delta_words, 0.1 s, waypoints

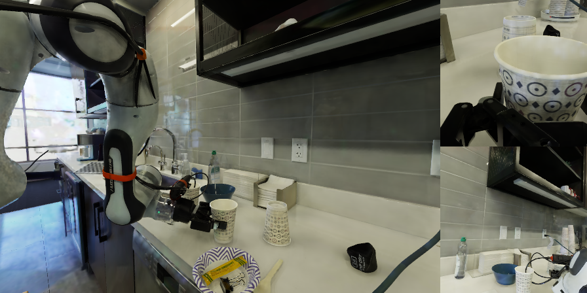R 19 278 549, 98 18 -7, -7 0 -100, 75. Camera 346, 0 8 100, 100 0 0

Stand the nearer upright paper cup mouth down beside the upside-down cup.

R up 33 near 2 tipaway 1 tipright 1 open 1
